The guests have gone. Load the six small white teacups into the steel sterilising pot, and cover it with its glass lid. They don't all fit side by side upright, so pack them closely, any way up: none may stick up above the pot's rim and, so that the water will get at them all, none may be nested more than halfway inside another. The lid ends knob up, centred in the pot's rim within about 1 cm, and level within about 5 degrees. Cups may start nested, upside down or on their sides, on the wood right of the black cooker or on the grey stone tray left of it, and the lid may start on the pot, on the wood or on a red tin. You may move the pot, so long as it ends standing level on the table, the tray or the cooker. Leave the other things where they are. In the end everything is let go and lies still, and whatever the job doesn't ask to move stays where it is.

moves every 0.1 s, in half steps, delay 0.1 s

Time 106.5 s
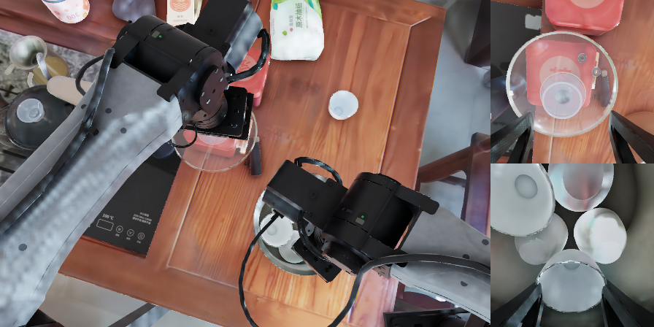C575 R534639253508599490567502574054 L490627299503598517599499488071

L489500498500502510500
L490498500500502507500
L490498500500502507500
L492498498500502507500
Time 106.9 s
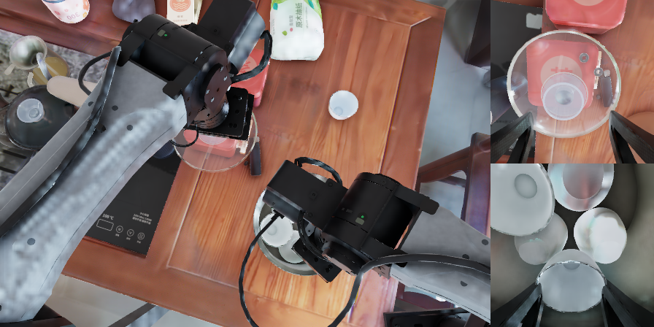C575 R534639253508599490567502574054 L489627299502599517599500487071

L492498498499502506500
L494498499
hold
hold
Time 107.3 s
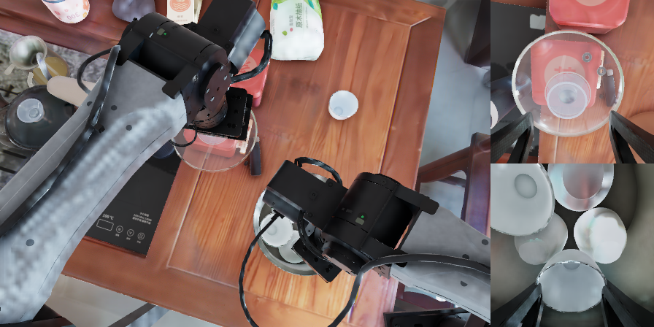C575 R534639253508599490567502574054 L489626299500599517599503486071

hold
hold
hold
hold
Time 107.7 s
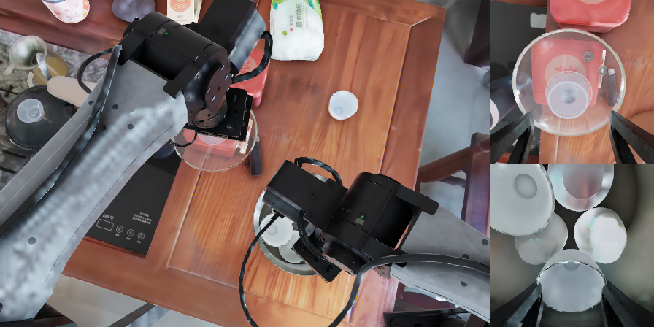C575 R534639253508599490567502574054 L488627299499599516599503486071

hold
R500488500502500499514 L499510503
R498474501502500499508 L497522502497498499500
R498454504 L495536503
R500438507502502499500 L493548505
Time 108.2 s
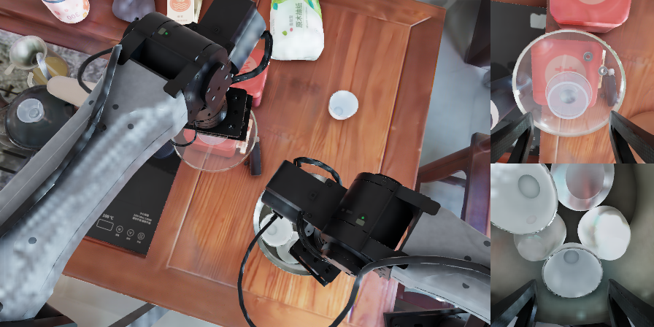C575 R533637253508599491567502574063 L488627299499599516599503486071

R513440530502514499500 L496552505
R525446551501526497500 L497544507
R530462554499528496500 L498532508
R534478567499532496500 L498522508
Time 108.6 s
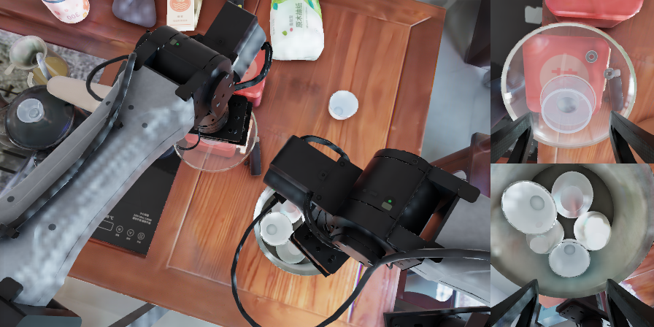C575 R532627258505600493572502570062 L488633299498599515599504486071

R531492569499532496500 L496516505
R530496574499534496500 L495514503
R528500583501534497500 L494514502
R529504584502534499500 L493514500
